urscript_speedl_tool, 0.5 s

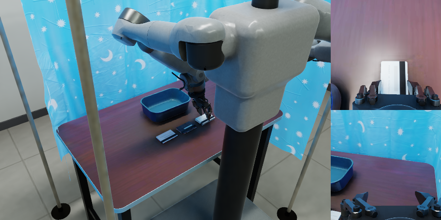R 379 644 1286, -63 58 51, 63 0 78, 89. L 193 843 1159, 27 94 21, 62 0 -78, 53. Camera 865, 0 57 82, 100 0 0

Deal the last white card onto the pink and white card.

speedl(in_tool([0.000, 0.000, 0.000, 0.00, 0.00, 0.00]), a=5) # right
rq_move(0) # right
speedl(in_tool([0.000, 0.000, 0.001, 0.00, 0.00, 0.00]), a=5) # left
rq_move(38) # left
